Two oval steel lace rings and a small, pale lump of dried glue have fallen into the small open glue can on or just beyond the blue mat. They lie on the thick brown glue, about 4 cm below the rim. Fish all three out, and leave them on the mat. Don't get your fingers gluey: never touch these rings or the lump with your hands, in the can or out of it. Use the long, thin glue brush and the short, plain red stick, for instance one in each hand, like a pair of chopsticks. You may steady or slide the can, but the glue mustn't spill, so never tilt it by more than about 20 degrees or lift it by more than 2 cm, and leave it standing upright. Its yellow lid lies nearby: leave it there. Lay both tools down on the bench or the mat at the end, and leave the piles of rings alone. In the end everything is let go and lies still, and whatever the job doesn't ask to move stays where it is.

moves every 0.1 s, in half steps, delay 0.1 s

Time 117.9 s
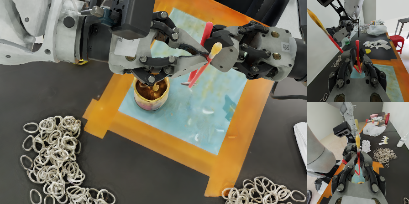C575 R522600289598506483483515403005e456537352 L524613303402491516514522597008e651572294

R504550498 L502556499e485532519
R504544498 L502550499e487528518
R502536499 L501542497
R501524497 L501530497
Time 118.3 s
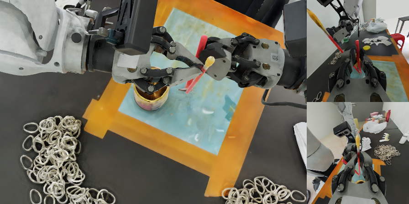C575 R522609289598506483483515403005e458544351 L524622303402491516513522597008e648577296

R504518498 L502524499
R503508501 L504514503
R503504505 L503510505
R504500507 L504506512
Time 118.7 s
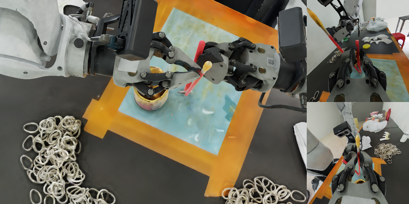C575 R522612290598506484483515403005e458546350 L524625303402492516513522597008e647578297

R504500512 L502506517
R501500506 L504502521
L504502521
R497492495 L503494514
